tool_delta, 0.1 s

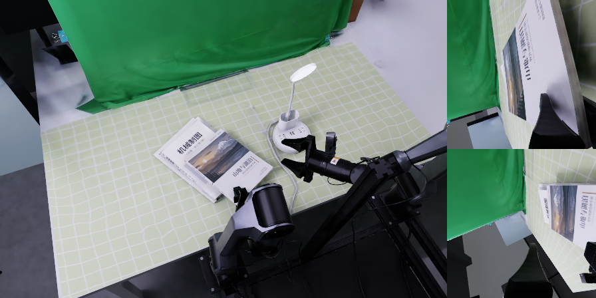R 180 828 486, -78 34 53, 9 89 -44, 62. L 48 992 427, -26 45 85, 12 89 -44, 30. Camera 1040, 0 86 51, 100 0 0

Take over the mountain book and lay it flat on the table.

R500500500500500500499 L501472496502500499493
